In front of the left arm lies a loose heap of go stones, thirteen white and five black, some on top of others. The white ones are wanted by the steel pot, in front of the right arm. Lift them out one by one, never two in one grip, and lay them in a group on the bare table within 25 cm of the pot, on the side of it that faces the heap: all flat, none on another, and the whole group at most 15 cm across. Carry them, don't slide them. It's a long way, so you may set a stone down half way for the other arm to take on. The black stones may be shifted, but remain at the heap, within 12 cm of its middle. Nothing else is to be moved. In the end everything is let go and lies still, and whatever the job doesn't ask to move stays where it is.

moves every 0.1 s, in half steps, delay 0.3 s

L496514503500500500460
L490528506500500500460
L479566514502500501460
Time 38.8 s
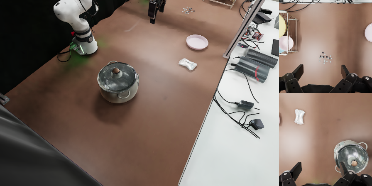C557 R520601419499600509453508412088e422549476 L652592636506600494449498414089e551547706

L466598523502500501460
L449636535502500501466
L436660544502500501476
L426672550502498501486
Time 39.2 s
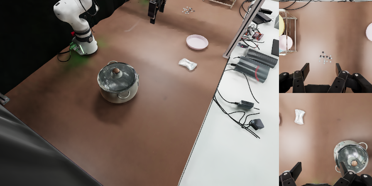C557 R520601419499600509453508412088e422549476 L651598636505600495449498414061e550546707

L419676554501498503500
L419674554
L420672552500498500500
L421670550500498500500
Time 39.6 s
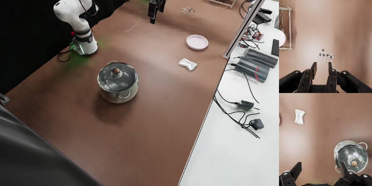C557 R520601419499600509453508412088e422549476 L645622640503600497449499414031e545545709

L423668546499498502500
L428658542
L433648536500498500500
L444624528
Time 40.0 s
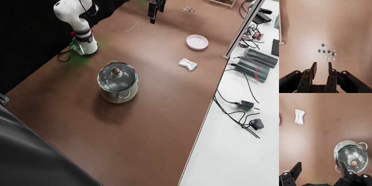C557 R520601419499600509453508412088e422549476 L636651647501600499449500414031e541544711

L454606520500498500500
L470574510
L480550504
L490524497
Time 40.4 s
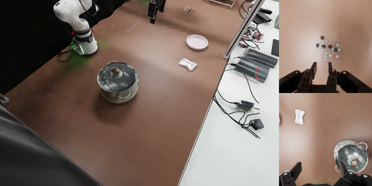C557 R520601419499600509453508412088e422549476 L627674653500600500449500414031e542545711

L496508496
L498500495
L499498493
L498498495
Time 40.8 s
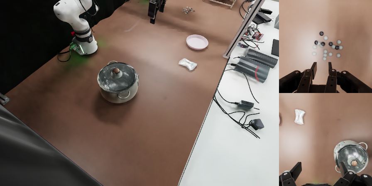C557 R520601419499600509453508412088e422549476 L624682655499600500449500414031e545545709

L496498494
L497498496
L497498496
hold
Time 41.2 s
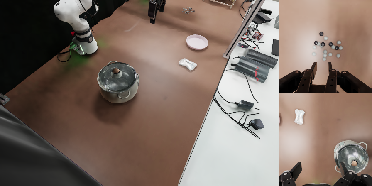C557 R520601419499600509453508412088e422549476 L624682655500600499450500414031e545545709

hold
hold
hold
L505570516
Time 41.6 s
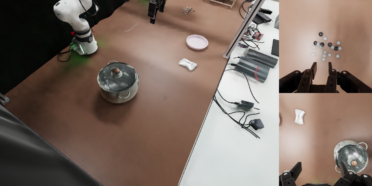C557 R520601419499600509453508412088e422549476 L624682654500600499451500413031e545545709

L511644528
L512640557
L514610583504500506500
L523572574
L532546556
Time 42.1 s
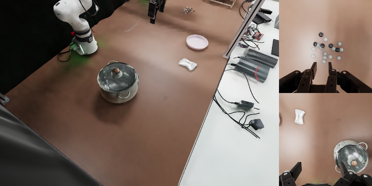C557 R520601419499600509453508412088e422549476 L623690656502600499450500413031e549546707

L532536530
L528538512
L523534503
L524532501
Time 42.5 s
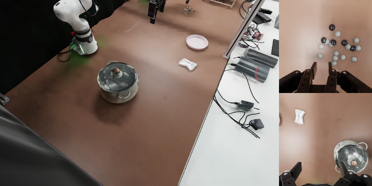C557 R520601419499600509453508412088e422549476 L625702665500600500452500412031e558549704

L524522501
L523516503
L521512504
L518510504
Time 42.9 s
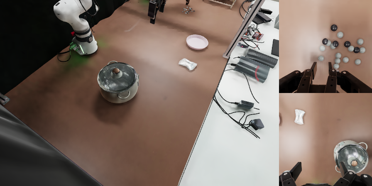C557 R520601419499600509453508412088e422549476 L626706666500600500452500413031e561551703

L517508506
L517508506
L514508507
L511508505
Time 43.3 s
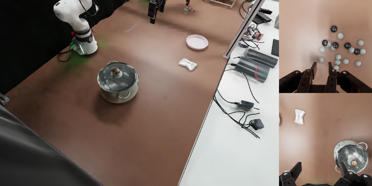C557 R520601419499600509453508412088e422549476 L627706665500600500451500413031e563551703

L505506503
hold
hold
L497496501
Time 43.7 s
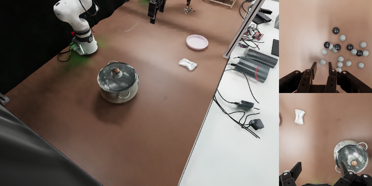C557 R520601419499600509453508412088e422549476 L629707666500600500450500413031e564552702

L497496501
L497496501
L497496501
L497496501
L497496501
L497496501
L497496501
L496508503
L494516504
L494524504
L494526504
L496528503
L499528502
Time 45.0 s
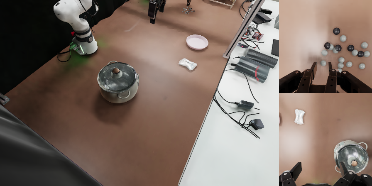C557 R520601419499600509453508412088e422549476 L629708666500600500450500413031e565553702

L503526499
L504524497
L505522498
L505522498
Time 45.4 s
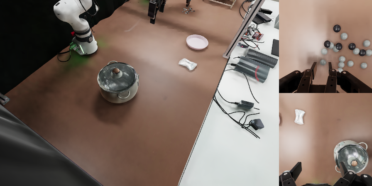C557 R520601419499600509453508412088e422549476 L628710667499600501450500414031e566553701

L505520498
L505518498
L506518496
L508518497
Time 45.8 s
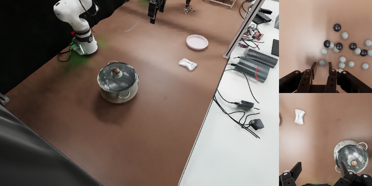C557 R520601419499600509453508412088e422549476 L627712667498600501450500414031e567554701

L508518497
L508518497
L508516497
L508516497
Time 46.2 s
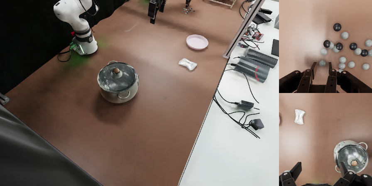C557 R520601419499600509453508412088e422549476 L627713667498600501449500414031e568555700

L508514497
L508514497
L506512496
L504508497
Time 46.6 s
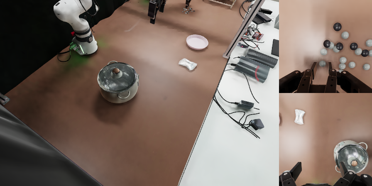C557 R520601419499600509453508412088e422549476 L627713667499600501449500414031e569555700

L500500500
hold
hold
hold
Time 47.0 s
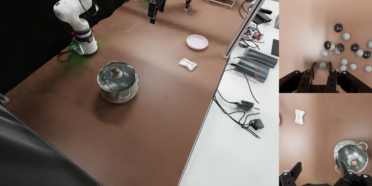C557 R520601419499600509453508412088e422549476 L628714667500600500450500414031e569555700

hold
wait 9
L499500497500502500469
L498498495500502500469
L497498496500502500472
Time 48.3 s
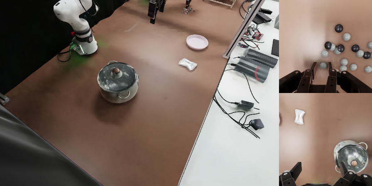C557 R520601419499600509453508412088e422549476 L628714667500600500450500413031e569555700

L498498499499500502482
L499484502499500502486
L498470504499500502486
L491444491499500502486
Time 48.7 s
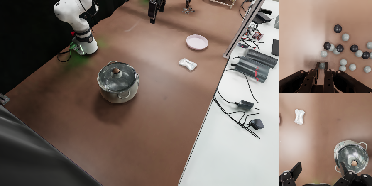C557 R520601419499600509453508412088e422549476 L628714666500600500450500414014e569555700

L484418479
L460404442
L438400409
L414414372
L398430351
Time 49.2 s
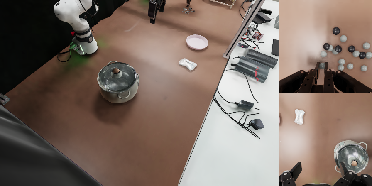C557 R520601419499600509453508412088e422549476 L629710665501600500449500414014e566553701

L394454342
L398470337
L406482339
L413490338
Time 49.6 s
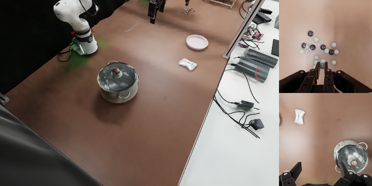C557 R520601419499600509453508412088e422549476 L618699646502600499449500414014e556550700

L417498335504498504490
L418502334504498504490
L418504329504500504490
L419504327504500504490
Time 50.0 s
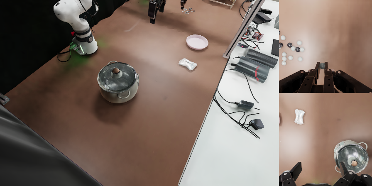C557 R520601419499600509453508412088e422549476 L602696621501600498449499414014e553550694

L420504326504500504490
L421504324504498504490
L421504324505498503490
L421504322505498503490
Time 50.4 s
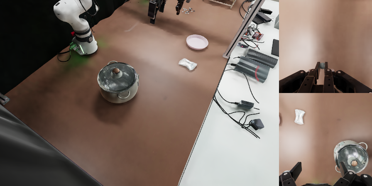C557 R520601419499600509453508412088e422549476 L588696597501600498449499414014e554555683

L425518328505498503490
L430532335
L446548359
L458558378
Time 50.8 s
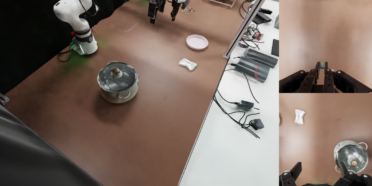C557 R520601419499600509453508412088e422549476 L574696572501600498449499414014e554564670

L476560410
L489554432
L499544457
L507532472
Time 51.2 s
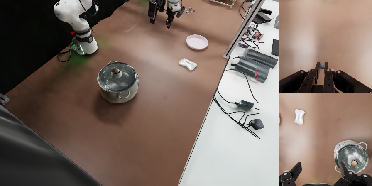C557 R520601419499600509453508412088e422549476 L563702553500600498450499414014e553576658

L509518482
L509508487
L506500487
L505494489
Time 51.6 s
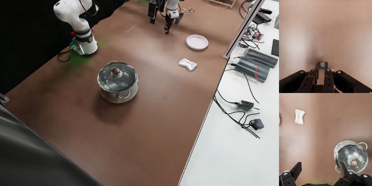C557 R520601419499600509453508412088e422549476 L562711548500600499450499413014e553585652

L504492491
L504490491
L504490491
L504492493
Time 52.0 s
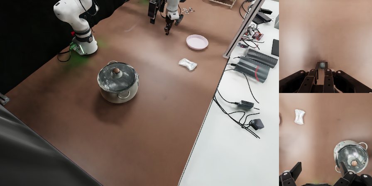C557 R520601419499600509453508412088e422549476 L562712547500600499450499413014e554586651

L503492495
L502496496
hold
hold
hold
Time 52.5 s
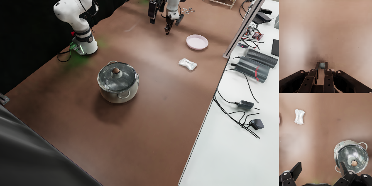C557 R520601419499600509453508412088e422549476 L563711546500600500450500413014e553587651

hold
hold
L497508501
L497518501
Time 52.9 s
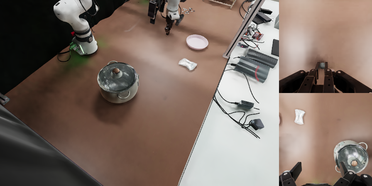C557 R520601419499600509453508412088e422549476 L563711546500600500450500413014e553587650

L498520499
L498518499
L500510496497502501514
L500500500500500500514
L500500500500500500514
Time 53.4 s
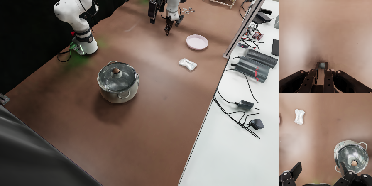C557 R520601419499600509453508412088e422549476 L563713547500600501450501413014e553588650

L500500500500500500506
hold
hold
hold
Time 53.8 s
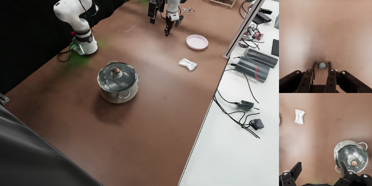C557 R520601419499600509453508412088e422549476 L563714547500600501450501413028e553588650

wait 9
R500512500 L500484500
R500522500 L500468500
R504556513500496500500 L505444512
R510584525498492499500 L508422524
R522618567499478497500 L522408558
R528636606497466496500 L536406589
R534644647496452496460 L549424630
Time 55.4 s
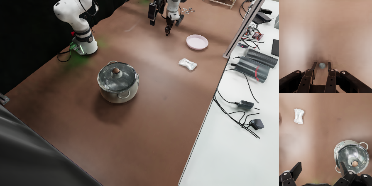C557 R521605419498599510453508412088e422549477 L563711546501600501450501413028e553587651

R535644672496444496460 L556442656
R532642682494440495460 L554464668
R532640677495440493460 L551480671497502505500
R531640670493440492467 L547488669496502504500
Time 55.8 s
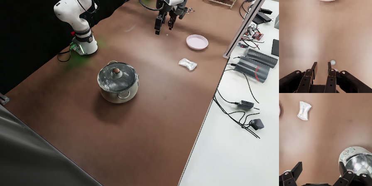C557 R528626434497599510468509406081e423549480 L570700554502600502451503413028e554577657

R535640663492438494477 L544488667494502504500
R540642661492438494486 L543486665494502504500
R549646661494438495495 L545484664494502504500
R555648662495438493500 L547484660493502501500
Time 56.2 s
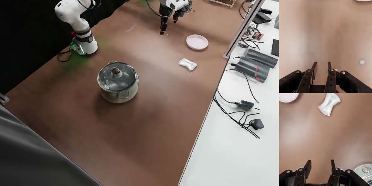C557 R536648464496600508498508400044e425549484 L582698575501600504451504413028e557566669

R560648662496438494500 L550484659493502501500
R562648663496438494500 L550486659493502501500
R565648665498438495500 L549486657493502501500
R573620666498438495500 L546486657494502499500
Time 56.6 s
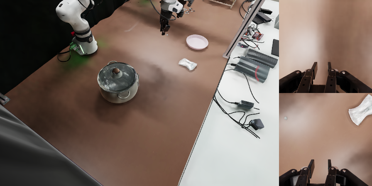C557 R542669490496600504528505404035e435553487 L592698596500600503451503413028e557558680

R581594668498438495500 L544486658494502499500
R583558660498440495500 L538496651494502499500
R582532653499444493500 L533506644493502496500
R571528627498452495500 L522518625493502496500
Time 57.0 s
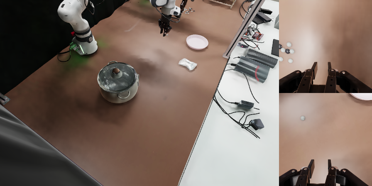C557 R548691517497600502557503418035e449563490 L603698618499600503451502413028e557553690

R558532603496460498500 L513528607495502497500
R545540567497470501500 L504534576494502499500
R534546544497478501500 L502538550494502499500
R526546520497486501500 L502538523494502499500
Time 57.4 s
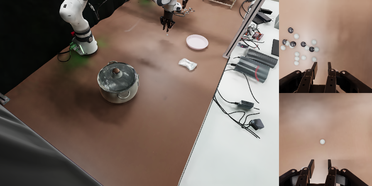C557 R557697541500600501577501436035e460574497 L611700637499600502451502413028e556551696

R518540504497492501500 L501540507
R514528498497494501500 L502534501
R514518498 L504528497
R513508497 L504518497
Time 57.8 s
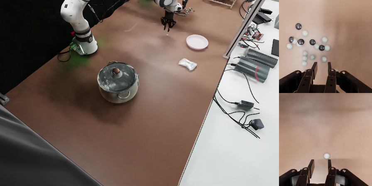C557 R560705549500600501583501444035e465582500 L613705644499600501451501413028e559551697

R513502497 L504510500
R511500496 L501506503
R510498498 L500504504
R508498497 L500502504
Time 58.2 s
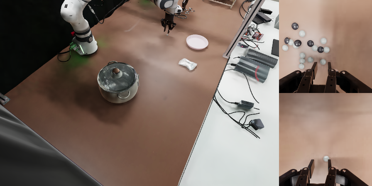C557 R561707549499600501583502444035e467584500 L613708644499600501452500413028e561553695

R508500497 L500502504
R508500497 L497504505
R504502497 L496504507
L494502508
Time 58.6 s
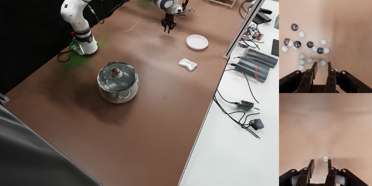C557 R561707549500600501583501444035e467584500 L613708643499600500451500413028e561553695

L496500504
L496498500
L496496498
L497496496
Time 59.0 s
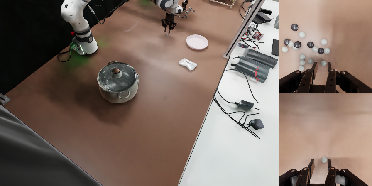C557 R562707549500600500584500446035e467585501 L613709644500600500451500413028e562553695

L496496498
L498496499
L500496500
L500496500
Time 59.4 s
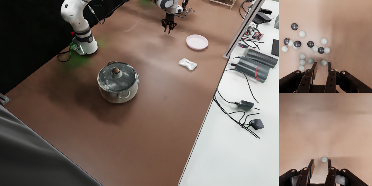C557 R562707548500600500584500446035e467585501 L613709644500600500450499413028e562553695

hold
R504508496 L498500499
R508516493 L496504498
R511522492 L496508500
R509522496 L496508500
R509520500 L496512498
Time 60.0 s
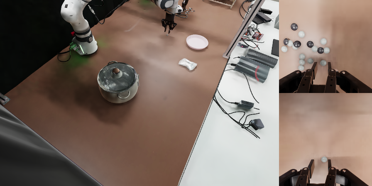C557 R562708548500600500584500445035e467585501 L613709644500600499450499413028e562553695

R507518504 L498516499
R507516504 L499518497
R507514504 L499520497
R507512504 L499522497
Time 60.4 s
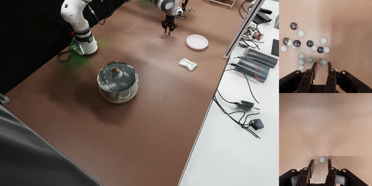C557 R562710547499600499584501445035e468587501 L613709644500600499450499413028e562553695

R509510504 L501522498
R509510504 L502522496
R509508504 L502520496
R509508504 L502520496
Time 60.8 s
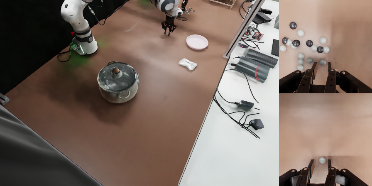C557 R562712547498600499584501445035e469588501 L612710644500600499450499413028e562553695

R509508504 L504520497
R508510506 L504520497
R508510506 L504520497
R508508506 L504518497
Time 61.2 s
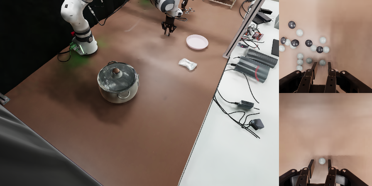C557 R562713547498600499584501445035e469588501 L612711644499600499450499413028e563554694

R509506504 L504516497
R511504505 L504514497
R511504505 L505514498
R507504504 L505512498
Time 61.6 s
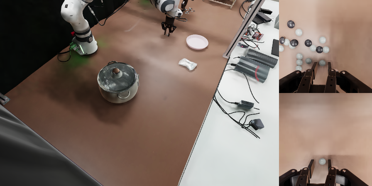C557 R562713547498600499584501446035e469589501 L612712644499600499450499413029e563554694

R504504502 L506510496
R502502501 L506506496
L504502496
L502500496
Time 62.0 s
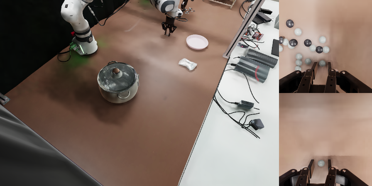C557 R563714547499600500584500446035e469589501 L612713644499600499450499413029e564555693

hold
hold
hold
hold
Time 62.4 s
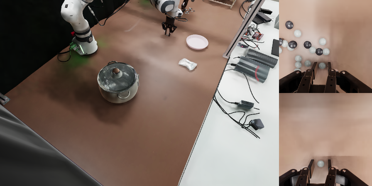C557 R564714547500600500584500446035e469589501 L613714644500600499451499413029e565556692

hold
R497504501
R497506501
R497506501
R497506501
R497506501
R497506501
R497506501
R497506501
R497506501
R497506501
R497506501
R497506501
R497506501
R497506501
R497506501
R497498501500500500465 L499498502500502500472
R497492501500500500465 L499498502500502500472
R497494501500500500468 L499496502500502500475
R493496501499500502477 L499498502500500500485
